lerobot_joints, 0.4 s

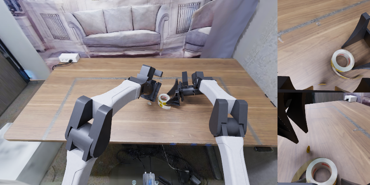R joints -3 159 139 -52 -70 -66, 560 -135 23, 16 93 -33, 98 -19 -8, 74. L joints -27 132 111 -24 1 1, 519 -19 75, 61 -34 -72, -48 -88 1, 46. Camera 25 28 638, 69 2 -72, 1 -100 -1
{"right_j1.pos": -3.2, "right_j2.pos": 158.8, "right_j3.pos": 139.2, "right_j4.pos": -52.4, "right_j5.pos": -69.7, "right_j6.pos": -66.1, "right_grip.pos": 99, "left_j1.pos": -27.1, "left_j2.pos": 132.1, "left_j3.pos": 110.5, "left_j4.pos": -24.4, "left_j5.pos": 1.5, "left_j6.pos": 0.7, "left_grip.pos": 62}

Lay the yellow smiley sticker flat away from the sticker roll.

{"right_j1.pos": -6.6, "right_j2.pos": 157.3, "right_j3.pos": 140.5, "right_j4.pos": -60.9, "right_j5.pos": -70.5, "right_j6.pos": -71.3, "right_grip.pos": 100, "left_j1.pos": -27.9, "left_j2.pos": 132.0, "left_j3.pos": 104.9, "left_j4.pos": -16.7, "left_j5.pos": -2.7, "left_j6.pos": -2.1, "left_grip.pos": 63}
